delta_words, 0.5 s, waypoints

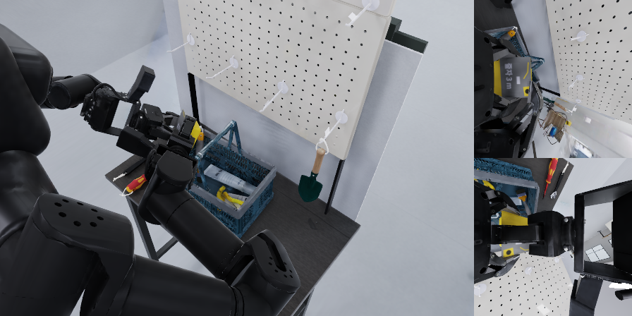R -138 683 690, 1 36 93, 45 -84 31, 84. L -133 688 701, 86 49 16, 29 -20 -94, 76. Camera 1013, 0 75 66, 100 0 0

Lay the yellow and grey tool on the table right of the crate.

R tipaway 0 close 41 L open 12
